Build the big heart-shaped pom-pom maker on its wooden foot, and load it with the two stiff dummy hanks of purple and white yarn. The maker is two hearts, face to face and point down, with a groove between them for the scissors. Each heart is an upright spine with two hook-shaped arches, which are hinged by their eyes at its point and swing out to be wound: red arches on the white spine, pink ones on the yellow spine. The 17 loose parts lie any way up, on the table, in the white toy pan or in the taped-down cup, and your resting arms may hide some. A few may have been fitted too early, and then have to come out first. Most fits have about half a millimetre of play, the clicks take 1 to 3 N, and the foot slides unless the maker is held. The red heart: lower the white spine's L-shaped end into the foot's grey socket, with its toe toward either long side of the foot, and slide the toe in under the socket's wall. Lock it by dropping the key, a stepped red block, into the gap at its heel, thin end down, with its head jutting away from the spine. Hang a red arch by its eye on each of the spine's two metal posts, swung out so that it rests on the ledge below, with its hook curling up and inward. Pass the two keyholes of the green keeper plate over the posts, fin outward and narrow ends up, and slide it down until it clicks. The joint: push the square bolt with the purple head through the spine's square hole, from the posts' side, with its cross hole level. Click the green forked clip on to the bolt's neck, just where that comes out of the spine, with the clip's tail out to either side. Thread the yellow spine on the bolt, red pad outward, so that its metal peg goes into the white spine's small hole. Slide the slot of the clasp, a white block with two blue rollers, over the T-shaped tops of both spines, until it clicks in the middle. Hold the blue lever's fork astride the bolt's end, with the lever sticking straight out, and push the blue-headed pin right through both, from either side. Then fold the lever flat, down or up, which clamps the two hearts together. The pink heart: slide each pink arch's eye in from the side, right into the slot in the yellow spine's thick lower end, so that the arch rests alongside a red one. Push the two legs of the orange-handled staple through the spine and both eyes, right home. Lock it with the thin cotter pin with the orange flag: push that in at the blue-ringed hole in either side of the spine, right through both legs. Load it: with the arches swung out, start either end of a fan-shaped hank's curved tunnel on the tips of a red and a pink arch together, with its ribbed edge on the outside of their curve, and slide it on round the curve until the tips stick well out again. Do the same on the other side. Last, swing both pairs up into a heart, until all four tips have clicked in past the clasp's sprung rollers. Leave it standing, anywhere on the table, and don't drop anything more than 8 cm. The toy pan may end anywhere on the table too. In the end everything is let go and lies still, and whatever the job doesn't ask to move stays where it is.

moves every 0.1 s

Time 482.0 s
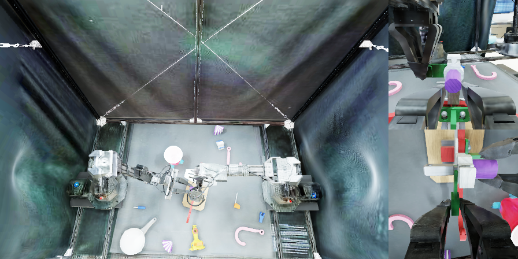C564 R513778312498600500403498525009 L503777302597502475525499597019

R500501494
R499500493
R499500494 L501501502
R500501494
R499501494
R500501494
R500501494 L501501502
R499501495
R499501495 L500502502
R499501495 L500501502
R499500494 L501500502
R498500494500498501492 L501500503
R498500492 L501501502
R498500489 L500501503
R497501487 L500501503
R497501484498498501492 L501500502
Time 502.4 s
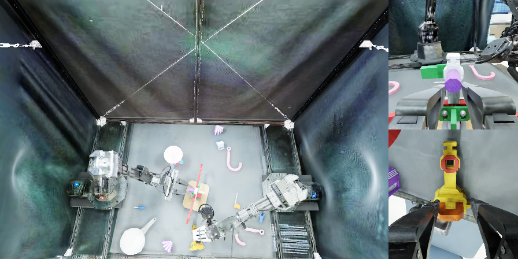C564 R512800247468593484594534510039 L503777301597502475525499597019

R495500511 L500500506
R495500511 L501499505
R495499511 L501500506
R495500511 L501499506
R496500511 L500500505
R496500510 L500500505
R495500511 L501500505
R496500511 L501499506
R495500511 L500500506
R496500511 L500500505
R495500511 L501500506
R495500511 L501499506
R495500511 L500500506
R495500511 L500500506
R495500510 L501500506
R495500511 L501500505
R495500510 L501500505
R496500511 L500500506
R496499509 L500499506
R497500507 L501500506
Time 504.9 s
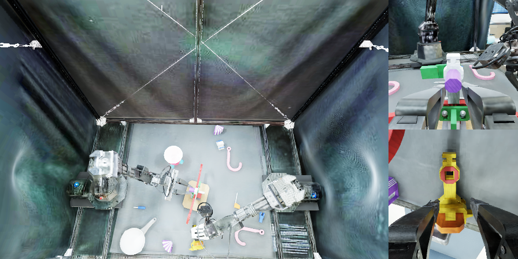C564 R511802250469594486594532509039 L503777301597502475525499597019

R489506508 L500500506
R491506504 L501500506
R492506502 L501499506
R492507501 L501499505
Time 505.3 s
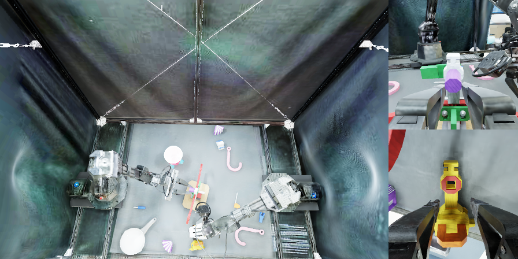C564 R509807251471595488595531510039 L503777301597502475525499597019

R492505501 L501500506
R491504501 L501500506
R491504502 L500500506
R492504502 L500500505
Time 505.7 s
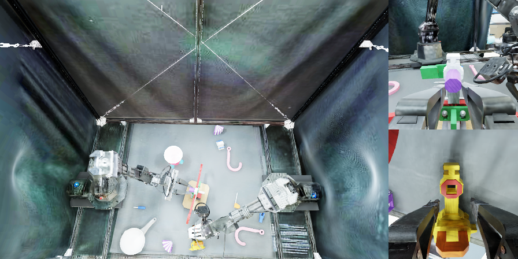C564 R508809251471595488595531510039 L503777301597502475525499597019

R493501502 L501499506
R494498503 L501500506
R496499503 L501499506
R495498503 L500499506
R495498504 L500500506
R495498503 L500500505
R496498503 L501499505
R495498503 L501499506
R496498503 L501499506
R497498503 L500500506
R497498503 L500500505
R497498503 L500500506
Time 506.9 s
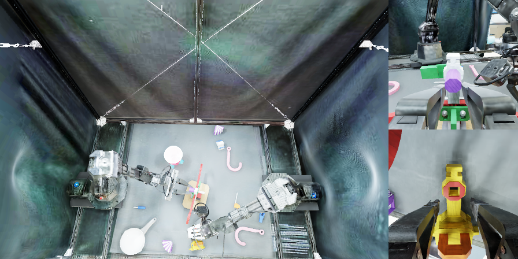C564 R507810251470595488594531510039 L503777301597502475525499597019

R497498503 L501499506
R497498502 L501499506
R497498502 L501499506
R497498501 L500499506
R497498501 L500500506
R498499501 L500500505
R498498501 L501500506
L500500506
R498499501 L501500506
L500500505
R498499500 L500500506
L501499506
L501500506
R499498500 L501499506
R499499501 L500500506
L500500505
L501500505
L501500505
L501499506
L501500505
L500500506
L500499506
L500500505
L501500505
L501500506
L501500506
L500500506
L500500506
L501499506
L501499506
L501499505
L500500505
L500500506
L500500505
L501499506
L501499506
L501500505
L500500506
L500500506
L500500505
L501500505
L501500506
R500498497 L501500506
R501499495 L500500506
R501499496 L500500506
R500498496 L500500505
R501499496 L501500505
R500499497 L501499506
R500499497 L501499506
R501500496 L500500506
R500499496 L501500506
R501500497 L501500505
R501500497 L500500506
R500499496 L500500506
R500499496 L500500506
R501500497 L501500506
R501500497 L501500506
R501501497 L501499505
R501500497 L500500506
R502500495 L500500506
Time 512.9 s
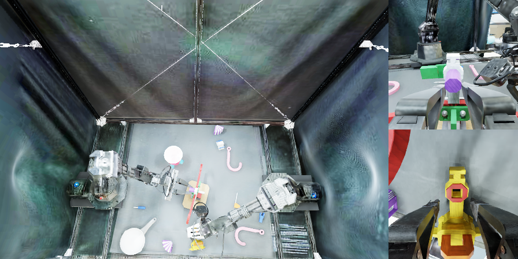C564 R506809251469594488594532510039 L503777301597502475525499597019

R503500493 L501500506
R502500494 L501500506
R501500495 L500499506
R501500496 L500500505
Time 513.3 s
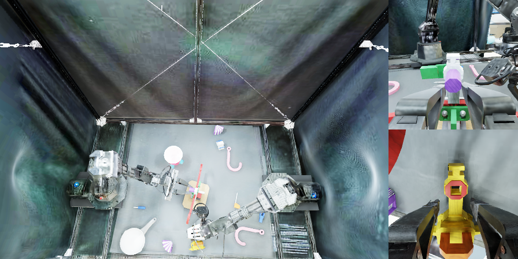C564 R507809250469594488594532510039 L503777301597502475525499597019

R501500497 L500500506
R501501497 L501499506
R500500498 L501500506
R500500498 L501500505
R501500497 L500500505
R501501497 L500500506
R501500497 L501499505
R501500497 L501500506
R501500497 L500499506
R501500497 L500499506
R501500497 L501500505
R501501498 L501499506
L501500505
L500500505
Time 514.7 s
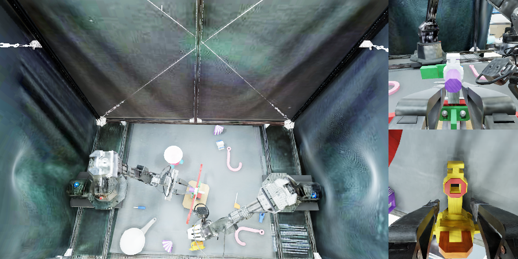C564 R507809250469594488594532510039 L503777301597502475525499597019

R500501500500500499461 L500500505
R500501500500500499461 L501500506
R500501500500501500475 L501499506
R500501500500500500483 L500500506
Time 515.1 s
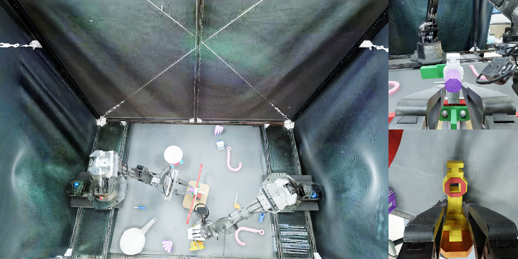C564 R507809250470594488594532510018 L503777301597502475525499597019

R500501500500500500483 L500500505
R501502500500500499483 L501500505
L501500506
L500499506
L500500506
L500500505
L501499506
L501500506
L500500505
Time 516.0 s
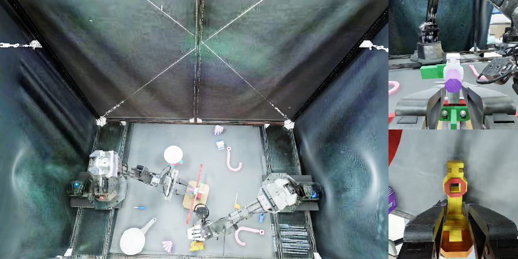C564 R507809250470595488595531509018 L503777301597502475525499597019

L500500505
L501500506
L501499506
L500500505
L500500505
L501499505
R500484500 L501500505
R500468500 L501499506
R502456501 L500499505
R502447501 L500500506
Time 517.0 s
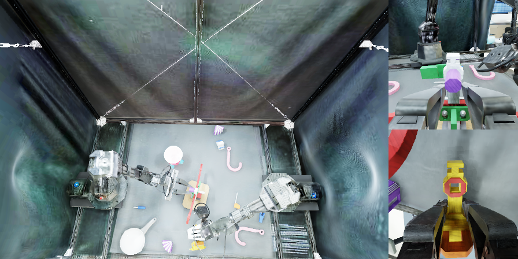C564 R508802250472595489595529510018 L503777301597502475525499597019

R509449495497494506490 L501499506
R515451489495489509490 L501499506
R517464482494485512490 L501499506
R516476480494484513490 L500500505
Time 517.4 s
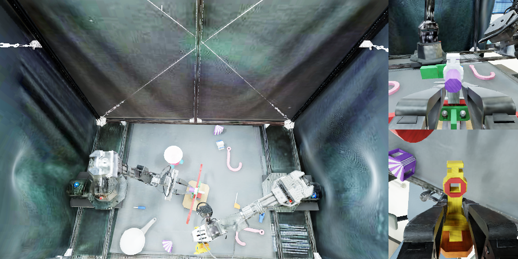C564 R511788247465592481590538519018 L503777301597502475525499597019

R512484479494484514490 L500500505
R510486481494485515490 L501499505
R508488485496486516490 L501499505
R507488485496487518490 L501499505
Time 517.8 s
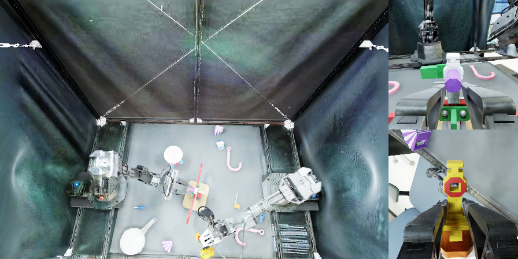C564 R514784240453582467575557535018 L503777301597502475525499597019

R506489489498488519490 L500500505
R506489491499489520490 L500500505
R505491496501491520490 L500500505
R504492500502493521490 L501499505
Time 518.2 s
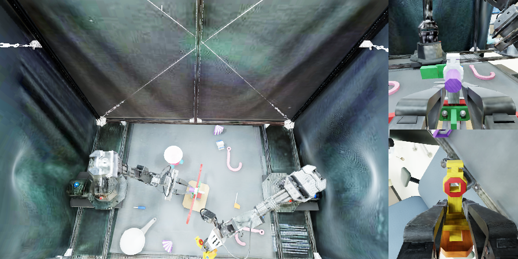C564 R515781238442571461557570543018 L503777301597502475525499597019

R503493506505495521490 L501500505
R503492508507495522490 L501500505
R503494513509497521490 L500500505
R503495518509502520490 L500499505
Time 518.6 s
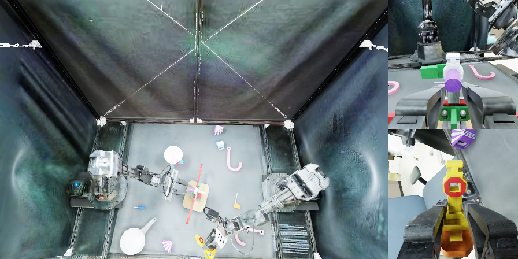C564 R515779241426555462530578555018 L503777301597502475525499597019

R503496523509505518490 L500500505
R504498525511504518490 L501500505
R505498529513505517490 L501499504
R506498530515505516490 L501499505
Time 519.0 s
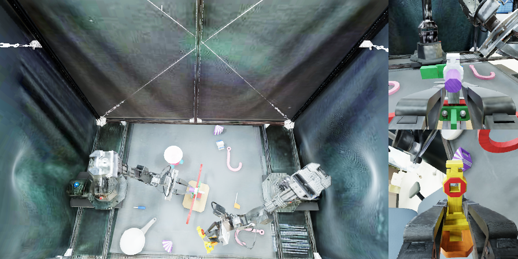C564 R515778251414543473516574565018 L503777301597502475525499597019

R507499531516506515490 L500500505
R508499532516506514490 L500501505
R509499533517507512490 L500500505
R510501535518507511490 L500500505
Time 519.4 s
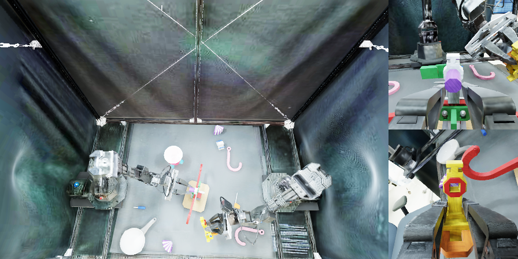C564 R517777262406531488510561579018 L503777301597502475525499597019

R511501535518508510490 L500499505
R512502536518508509490 L501500505
R514504534519508508490 L501500505
R515505534520508507490 L501500505
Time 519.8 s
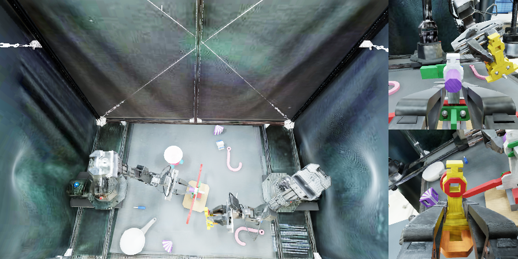C564 R520775274402520504512543589018 L503777301597502475525499597019

R515504533520508506490 L501499505
R515503533520509506490 L500500505
R516504532521509505490 L500500505
R516504531521508505490 L500500505
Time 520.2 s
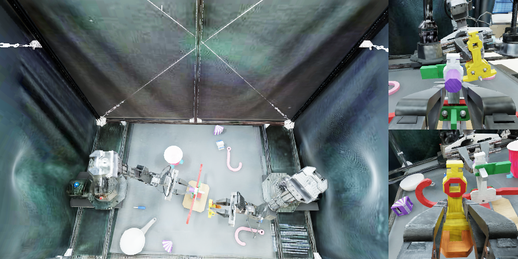C564 R524775285402510518520521596018 L503777301597502475525499597019

R516508529521508504490 L501499505
R514510525519507504490 L501500505
R511510519514505502490 L501499505
R503510514508503501490 L500500505
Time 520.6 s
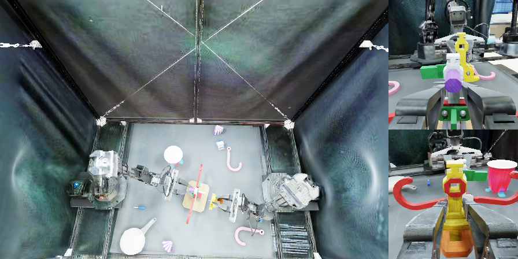C564 R527776291403500526526504597018 L503777301597502475525499597019

R497510510504501499490 L500500505
R495510510503501499490 L500500505
R494507508 L501500505
R494506505 L501500505
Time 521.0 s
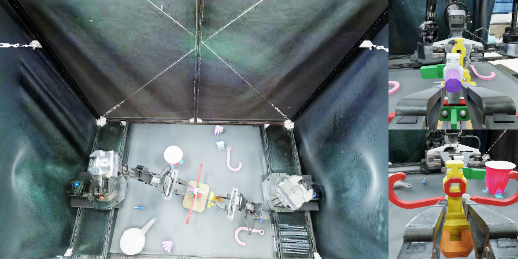C564 R524779293404499526526500596018 L503777301597502475525499597019

R495506505 L500500505
R495506506501501500490 L500499505
R496506506 L500500505
R498505505 L501500505
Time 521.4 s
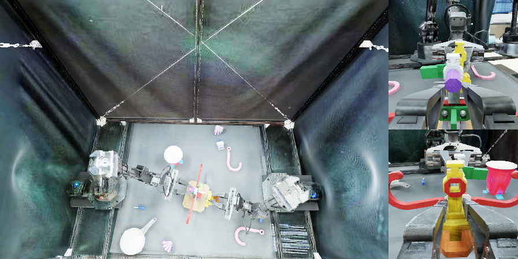C564 R522780294404499527527499596018 L503777301597502475525499597019

R500503504 L501499505
R502502503 L501500505
R502503504 L500500506
R502502503 L500500505
R502502503 L500500505
R502502503 L501499505
R503502503 L501499505
R502502503 L501499505
R502502503 L500500505
R502502503 L500499505
R502502503 L500500505
R502502504 L501500505
R500503505 L501500505
R498504508499500500490 L501499505
